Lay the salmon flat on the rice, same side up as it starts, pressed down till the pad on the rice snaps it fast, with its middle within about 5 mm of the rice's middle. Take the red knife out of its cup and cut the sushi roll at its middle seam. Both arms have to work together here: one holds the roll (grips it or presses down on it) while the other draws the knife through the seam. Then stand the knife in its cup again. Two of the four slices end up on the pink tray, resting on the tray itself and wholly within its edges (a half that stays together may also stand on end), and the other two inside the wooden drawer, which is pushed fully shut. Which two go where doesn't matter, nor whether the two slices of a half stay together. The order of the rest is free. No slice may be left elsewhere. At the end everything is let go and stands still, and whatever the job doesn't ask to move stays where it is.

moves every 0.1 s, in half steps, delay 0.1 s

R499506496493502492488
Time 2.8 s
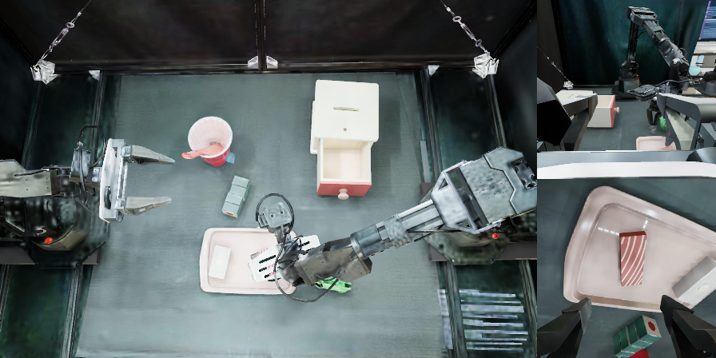C572 R497746292472592528409484462065 L453689316600494499501500600065

R496514495485504486488
R489512497479504481493
R485508505476504478500
R485506505476504478500
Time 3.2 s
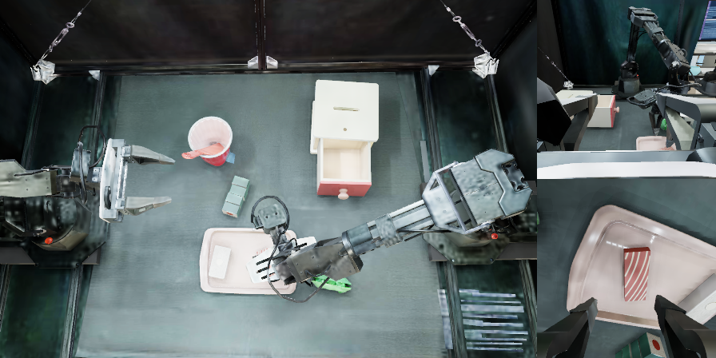C572 R498749289482596520408491462053 L453689316600494499501500600065

R484504503477502480500
R485502500483502486500
R487502500484502488500
R489504499484500488500
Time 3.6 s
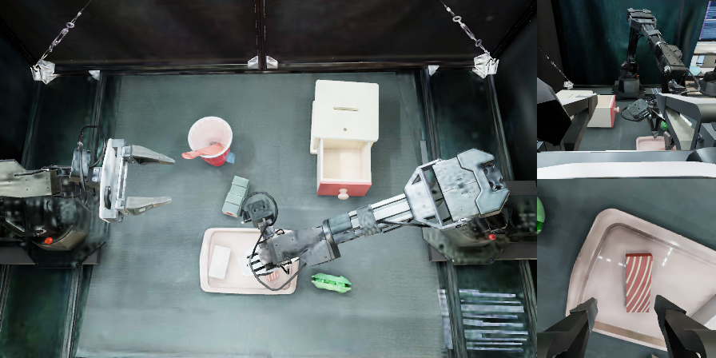C572 R498752289496600508407500463053 L453689316600494499501500600065

R488506502483500486500
R487500504489502493500
R487494504494504500500
R487490504
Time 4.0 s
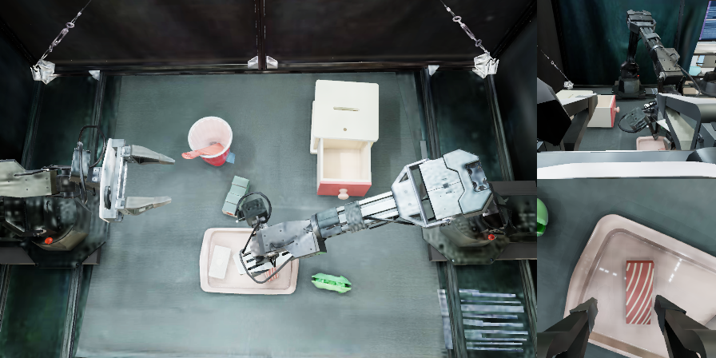C572 R498754289504600502408504462053 L453689316600494499501500600065

R487490504
R485488507
R487488506
R489492506
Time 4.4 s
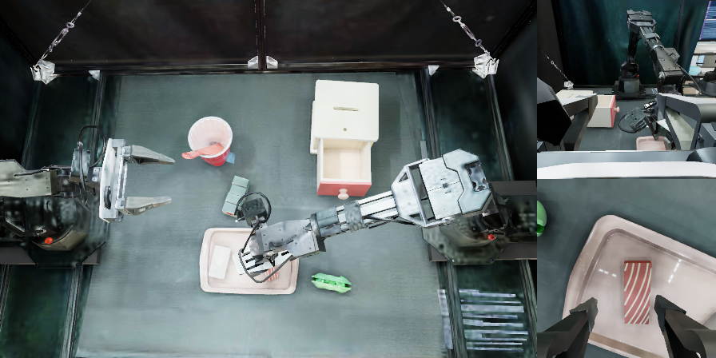C572 R497753289503600501407503462053 L453689316600494499501500600065

R492492502
R496494499
hold
hold
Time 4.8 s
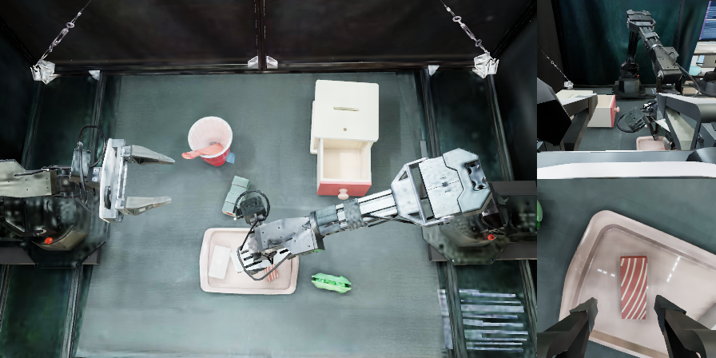C572 R496753289502600500407502463053 L453689316600494499501500600065

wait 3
R497506499
R495514497
R497520497
R500526500
R502524499
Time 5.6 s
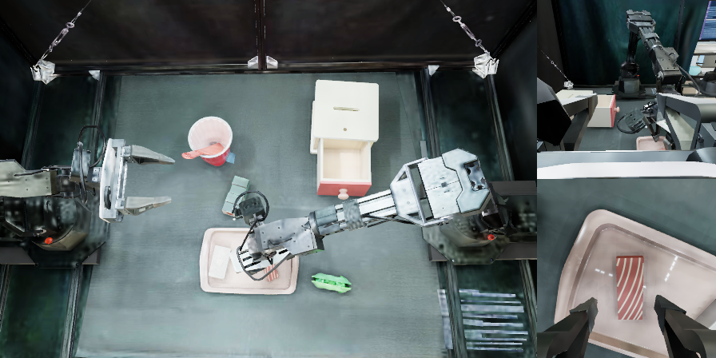C572 R495754289500600500407500463053 L453689316600494499501500600065

R504526501
R506528500
R507530502
R508532499
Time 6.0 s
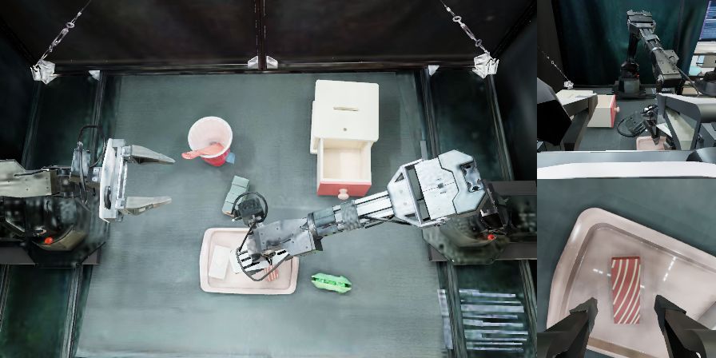C572 R494755289500600500407500463053 L453689316600494499501500600065

R510526499
R511520501
R511518501
R511518501
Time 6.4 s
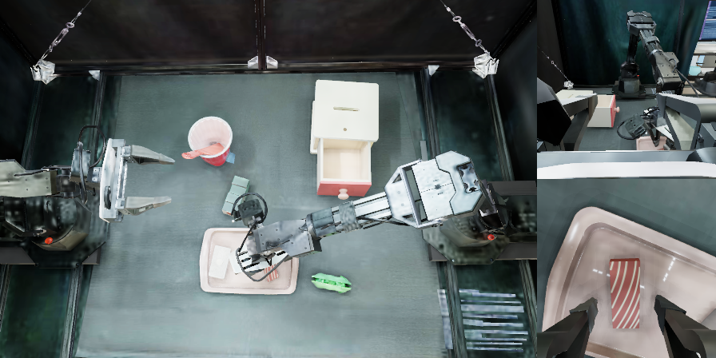C572 R494757289500600500407500463053 L453689316600494499501500600065

R511516501
R511516501
R509512501
R506508498
R508508499
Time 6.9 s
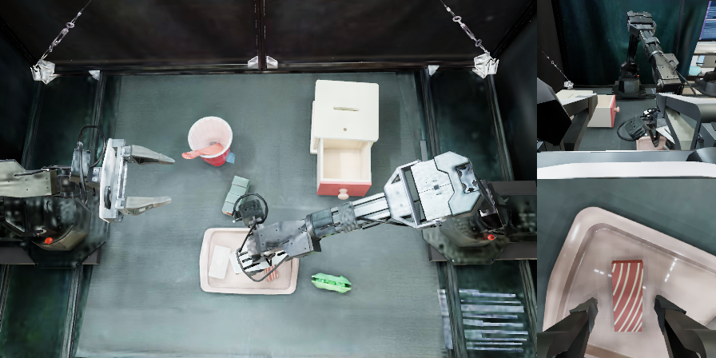C572 R495758289501600500407501463053 L453689316600494499501500600065

R506508498
R504506501
R504506501
R504506501
R504506501
R504506501
R504506501
R504508501
R504506499
R504506501
R500502500502502499460
R497496497502500499460
R492496496501500502461
R500500500500500500475
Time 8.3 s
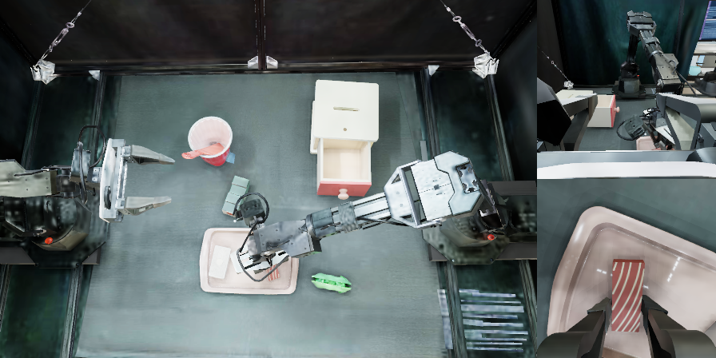C572 R496758289502600501407502463026 L453689316600494499501500600065

R500500500500500500475
R499500498500500500475
hold
R495476497498502501490
R489450499
R470436497499514504490
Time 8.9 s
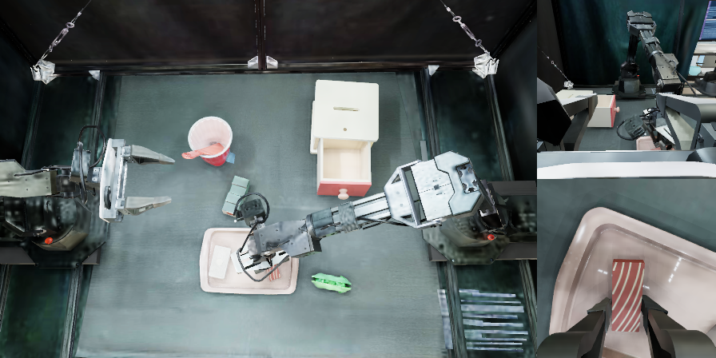C572 R496757289504600501407504464026 L453689316600494499501500600065

R451426499499524509490
R440430502499534509490
R438438503500540506490
R434450504499542504490
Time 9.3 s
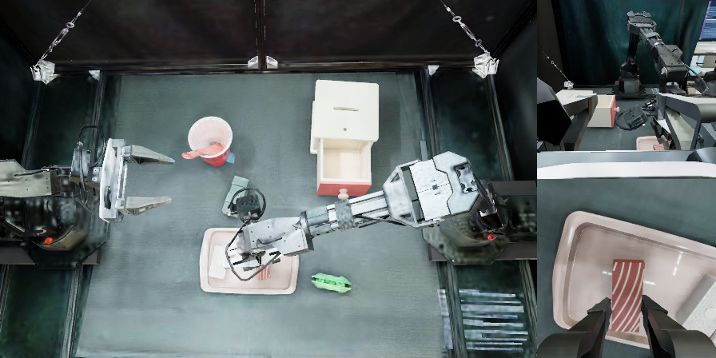C572 R490749289503600500402503479026 L453689316600494499501500600065

R434456504499542504490
R432466503499542504490
R434474504499540504490
R450480501500528506490
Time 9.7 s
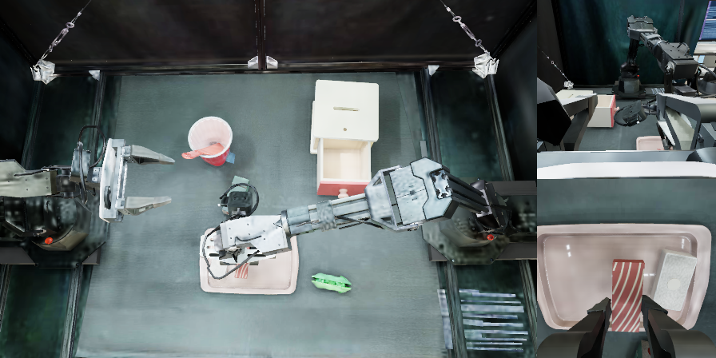C572 R480745289504600500400504506026 L453689316600494499501500600065

R459482503500520506490
R461486502499518504490
R461484502499516504490
R467484502499514504490
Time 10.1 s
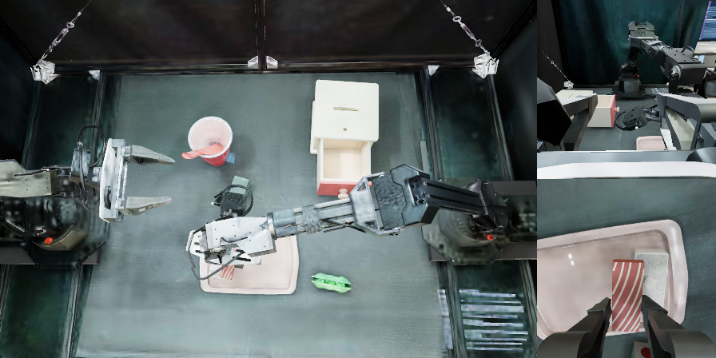C572 R474746289504600500402503519026 L453689316600494499501500600065

R476480503500510506490
R478482503498504507490
R476484503498502507490
R476488503500502506490
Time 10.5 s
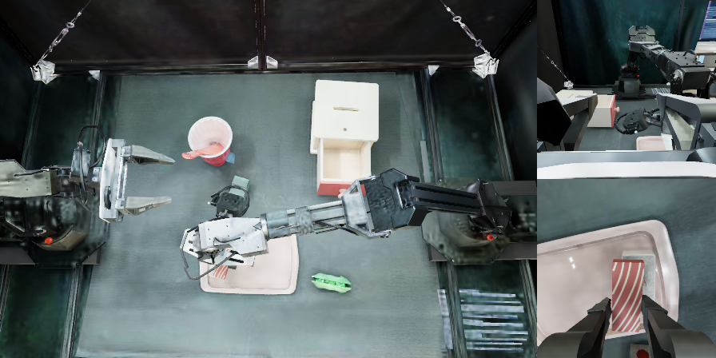C572 R471747289503600500403503524026 L453689316600494499501500600065

R476490503
R480486502
R485480500
R488478502498500507490
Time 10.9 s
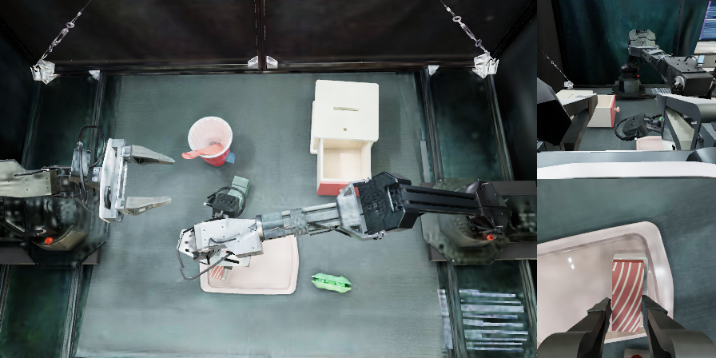C572 R469748289504600500403503524026 L453689316600494499501500600065

R490478501
R490476501
R492478501
R492478502
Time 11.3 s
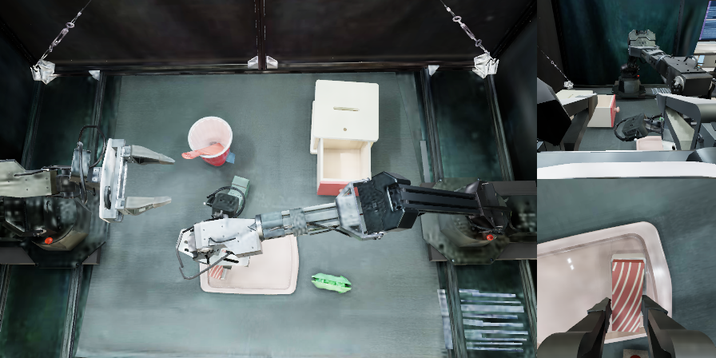C572 R469748289503600500403503524026 L453689316600494499501500600065

R494480500
R494482502
R496482499
R496486499
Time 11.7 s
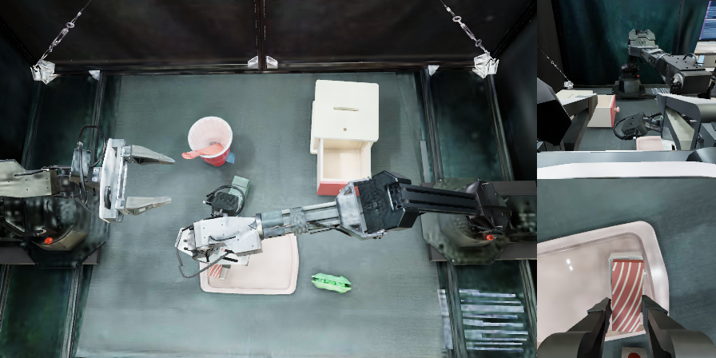C572 R468746289502600499403502524026 L453689316600494499501500600065

R498492501
hold
hold
hold
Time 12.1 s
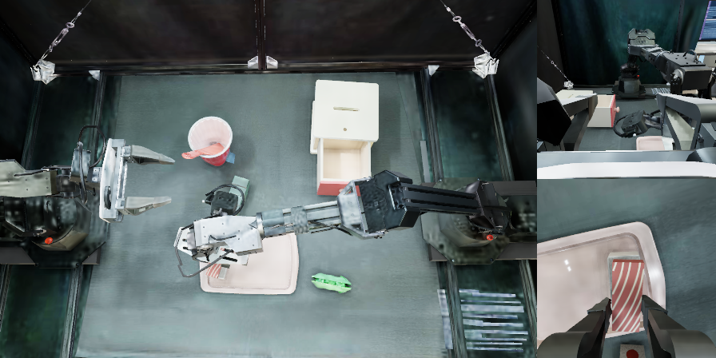C572 R468745289501600499403501524026 L453689316600494499501500600065

hold
R503510501 L492516519480490502471
R506520505 L483530539458480505471
R506528506 L478542549444476507484
R506534505 L477542552439474507500
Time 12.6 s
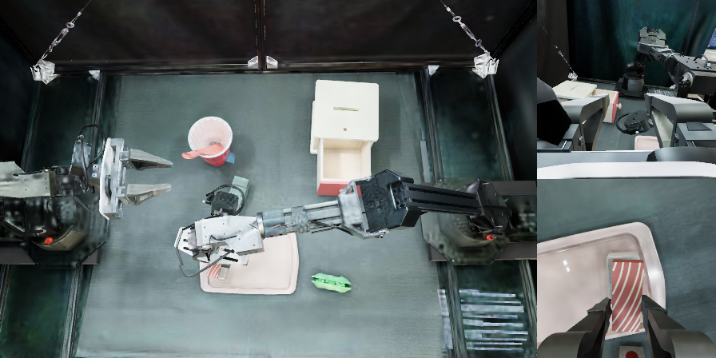C572 R468747289500600499403500524026 L451692320600496507494516599037

R505530503 L479540553438474509500
R507530502 L482536550438474509500
R507532502 L484534547440474511500
R506530500 L486528542440476509500
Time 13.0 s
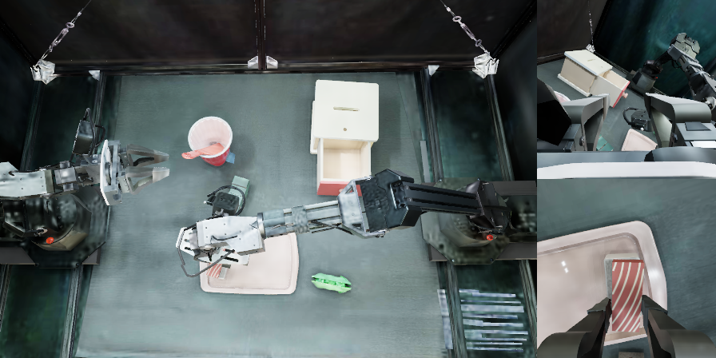C572 R467749290499600499403499524026 L448699329597506522478552583037

R507532502 L490518535442476508500
R509530501 L490514535442476508500
R509530501502500493490 L492510528442478508500
R509528501502500493490 L491510526442478508500
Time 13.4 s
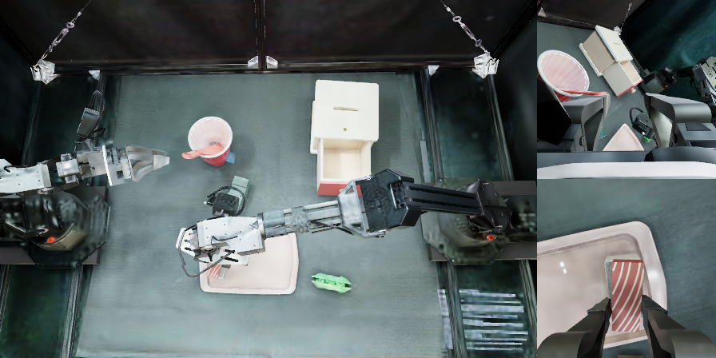C572 R467750290498600499403499524026 L446704335592522532464577552037

R508528499 L490508522442478508500
R508526499 L492510519440478509500
R506524500 L493510517440476509500
R506520498 L492510515440476509500
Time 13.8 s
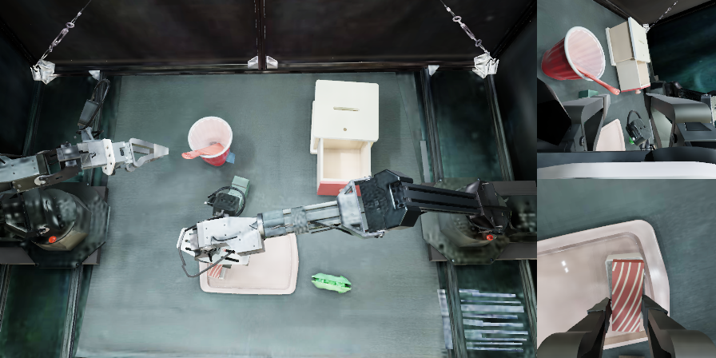C572 R468751290500600499403500524026 L444706338586539534454588515037

R506518500 L494510514440474509500
R504512501 L494512514442472508500
R504508499 L498512513444472509500
R504508501 L499516515444472509500
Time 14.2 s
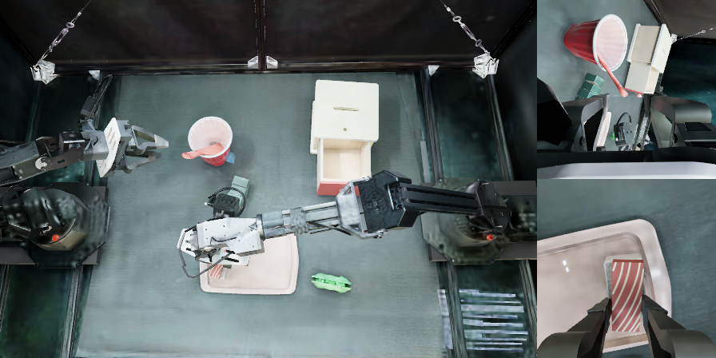C572 R468752290500600499403500524026 L442709340578555530452583472037

R504510501 L504518518444472509500
R503508501 L508520518444470507500
R503498503 L521532519446470507500
R503490501 L530540516447472506500
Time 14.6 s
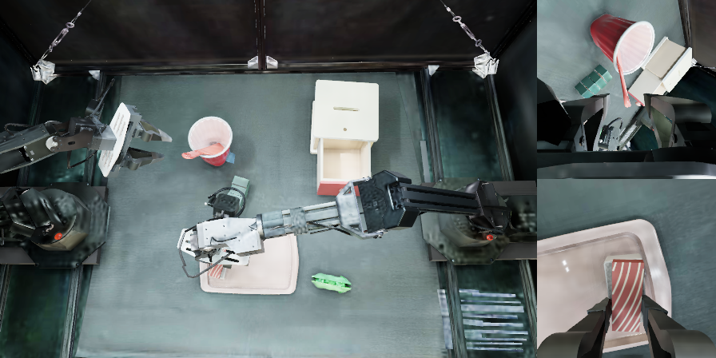C572 R468752290500600499403500524026 L443714343569570521458561433037

R503486503 L543546516468482504500
R500482500 L551552515485492500500
R497482499 L537532509
R495482497 L519510500
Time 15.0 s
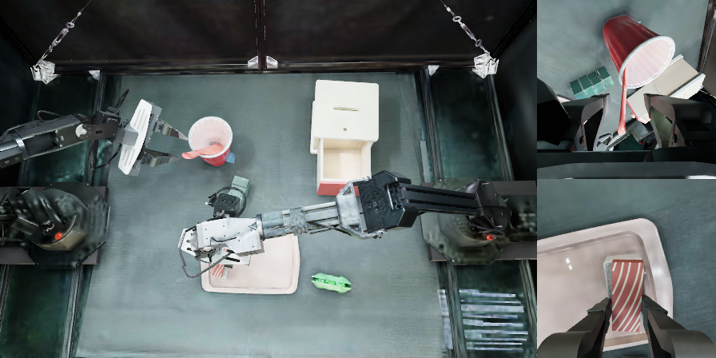C572 R469752290503600500403503524026 L449723346565574516464550421037

R493486498 L505498496
R493484498 L503496495
R492482501 L503494495
R493484498 L503494497
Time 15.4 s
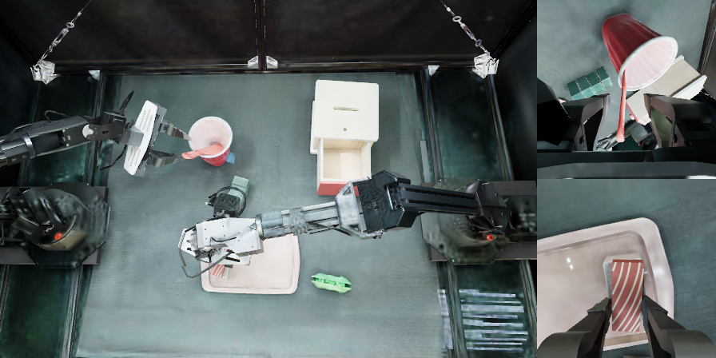C572 R469752290503600500403503524026 L451724346566574516464549421037

R493484498 L503494495
R496486499 L501494497
R498490501 L501496496
R497490499
R497490499
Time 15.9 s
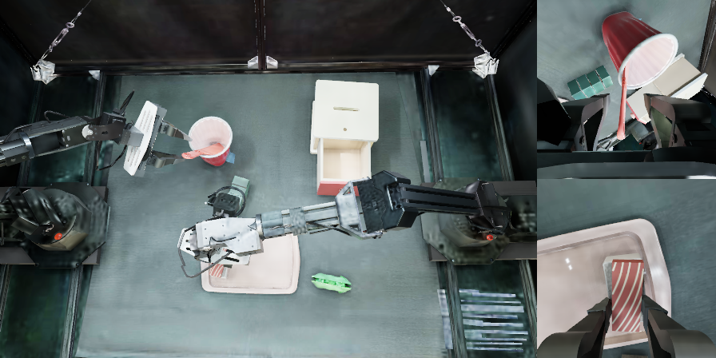C572 R469751290502600500403502524026 L451723346566574516463550421037

R497490499
R498492501
R497492499
R499496498
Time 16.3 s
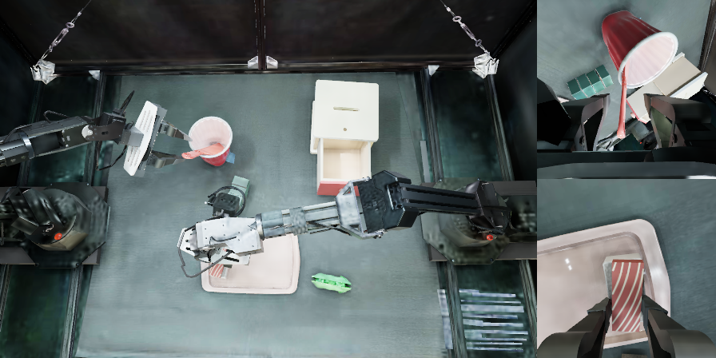C572 R468751290502600500403502524026 L451723345566573516463550422037

hold
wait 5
R500504500 L509508503500500500494
R500506500 L516516505500500500494
R502510499 L520520504
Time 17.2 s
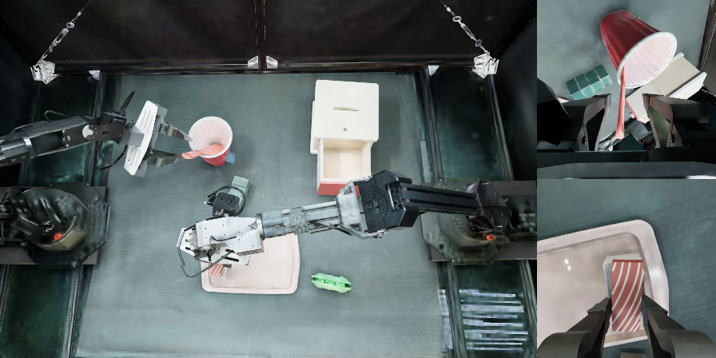C572 R468750290501600500403501524026 L452724346566573516463550422031

R502508499 L515514501
R503510503 L511512501
R504512501 L509516503
R503510501 L511516503
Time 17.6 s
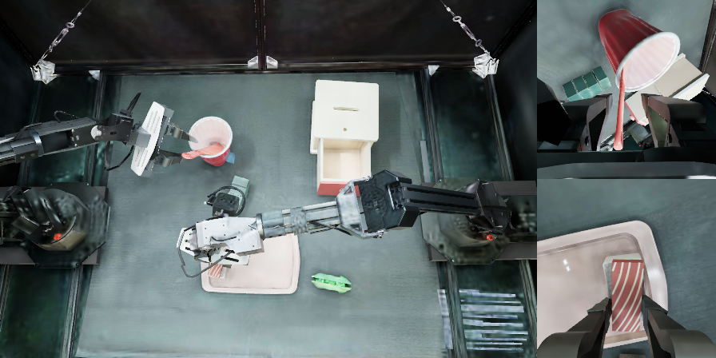C572 R468751290501600500403501524026 L454726347566573516463550422031

R504512501 L513514502
R504514501 L513514500
R503510501 L509508501
R505512503 L504508499
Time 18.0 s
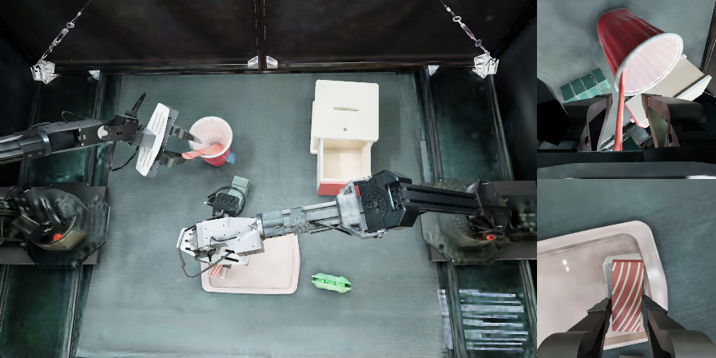C572 R468751290500600500403500524026 L456728347566573516464550421031

R505510503 L502504499
R506512498
R504510501
R503506501 L499504498
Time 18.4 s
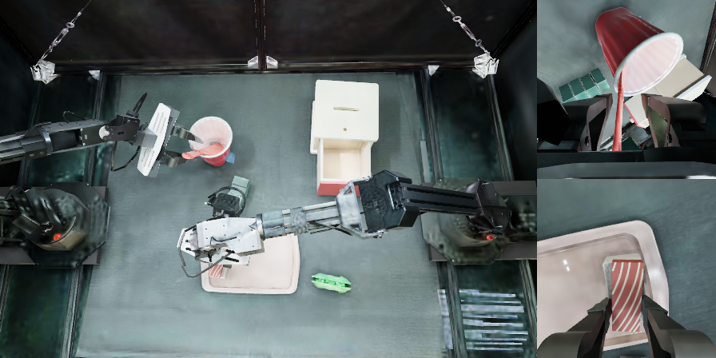C572 R468752290501600500403501524026 L456728347566573516463550422031

R503506501
R504506499
R501506502
R502506499
R501504502
R501504502
R502504499
R500504500
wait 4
R500500500500500500538 L500500500500500500469
R500502500500500500538 L500502500500500500469
R500500500500500500531 L498502501500500500484
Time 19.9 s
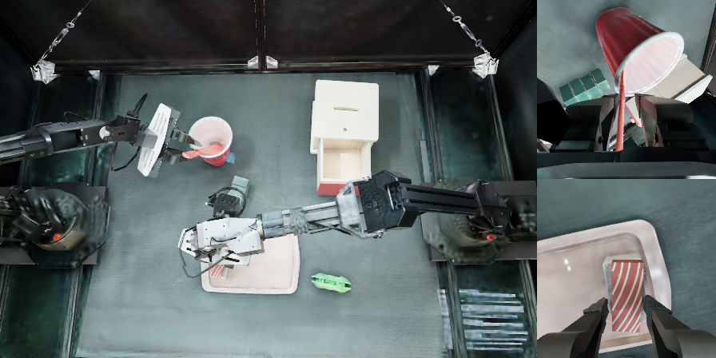C572 R468752290502600500403502524042 L457728347566573516463550422011

R500498500500500500511
hold
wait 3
L494470489
L486442477
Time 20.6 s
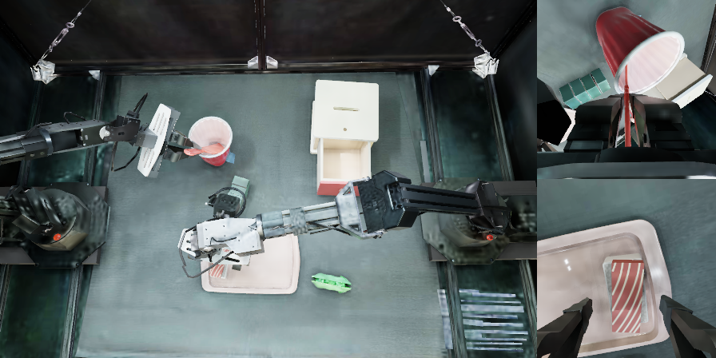C572 R468752290502600500403502524063 L456728347566573516463550422004

L488410468
L489392466504504501496
L490380468506504500496
L488372468506504498496
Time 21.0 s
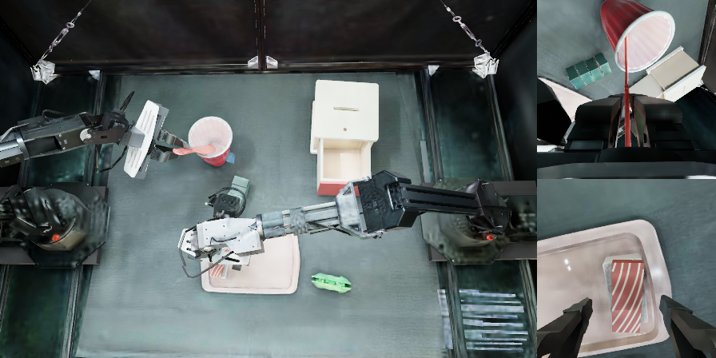C572 R468752290502600500403502524063 L453715341565574516464549421004

L489390472509516501496
L491410478514528504496
L495444483521546508496
L494464489524558509496
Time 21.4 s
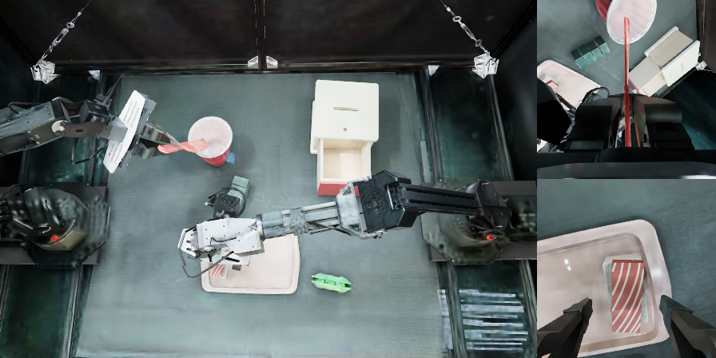C572 R468752290502600500403502524063 L451699336565575511452552430004

L492476496524562509496
L488482495521564508496
L481484492518566505496
L475486489518566503496
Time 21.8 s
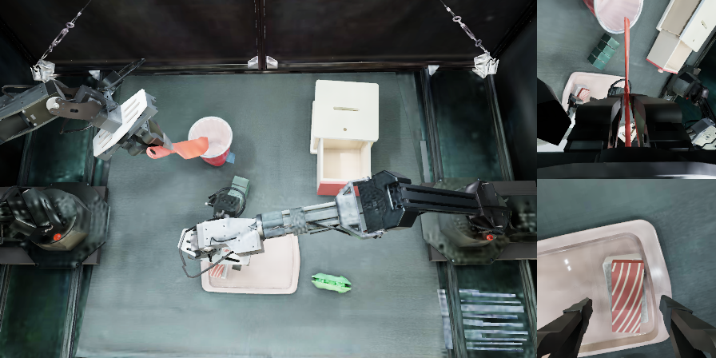C572 R468752290502600500403502524063 L448696334561579494424557471004

R500470500 L470488486515566501496
R498442501 L465490484515568501496
R502406514509500503500 L460494481515568500496
R507382529519500507500 L455496479514568498496
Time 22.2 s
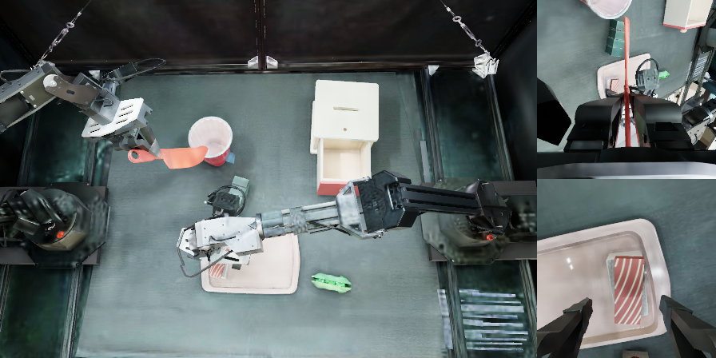C572 R469746291503600501403503524063 L441696330554581476419558513004

R517380560535502506500 L450500476513570496496
R525390578548502499500 L448502475511570496496
R525424599546504494500 L443508474510570497496
R522454615539508492500 L442512470510570499496
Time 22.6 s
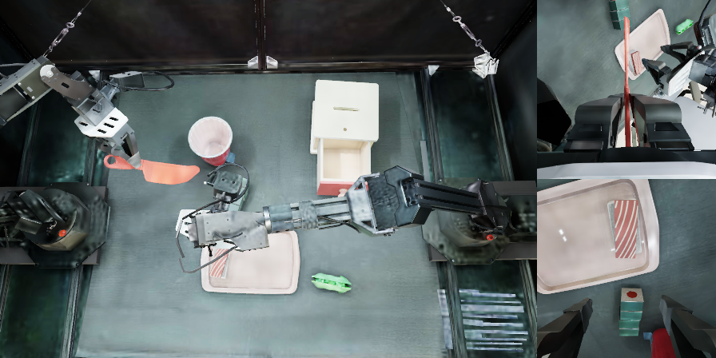C572 R472731302503598522403498525063 L433697326543582462434557548004

R514506615536510487500 L436518470508570499496
R509544613533514485500 L431524467506570500496
R505582576527512485500 L427526469504572501496
R504594539519506488500 L425528469503572503496
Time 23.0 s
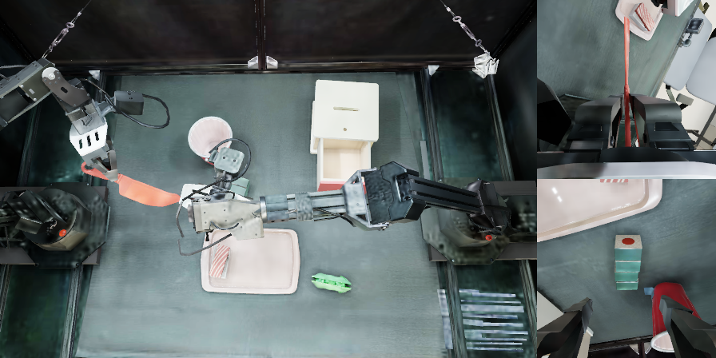C572 R474733322513590543405499531063 L420701319522584450469554578004

R503568516512502490500 L452518480501544504496
R504538505506500494500 L479506488499518503496
R502516499 L496500493
R501512497 L501498496
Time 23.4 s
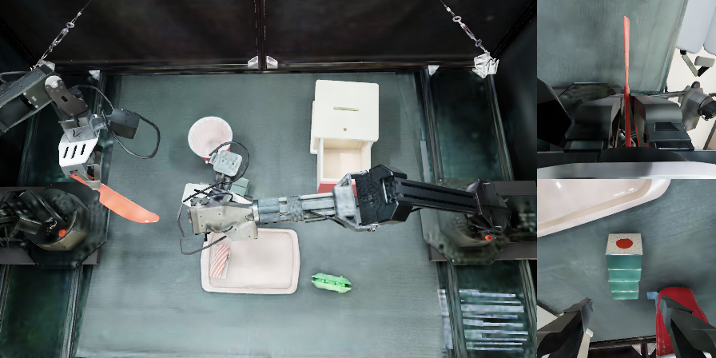C572 R474740324516587546405500532063 L414703317512585448483553583004

R501512497 L501498496
R503512497
R501508497
R503506497
